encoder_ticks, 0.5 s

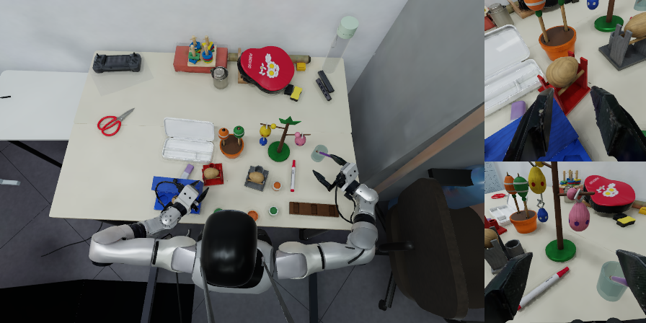R joints -35 -86 65 27 99 -31 61, 324 -279 151, 69 71 -17, 72 -70 -1, 82. L joints -31 112 -81 -49 -54 -27 22, 231 138 117, 78 -50 -38, -58 -80 -15, 36. Camera -5 -18 1004, 35 2 -94, 6 -100 0
1648,1069,2785,2358,3169,1696,2747,82,1696,3320,1129,1494,1435,1744,2295,36

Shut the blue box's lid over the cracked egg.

1648,1069,2785,2358,3169,1696,2747,83,1791,3375,988,1478,1478,1528,2485,35
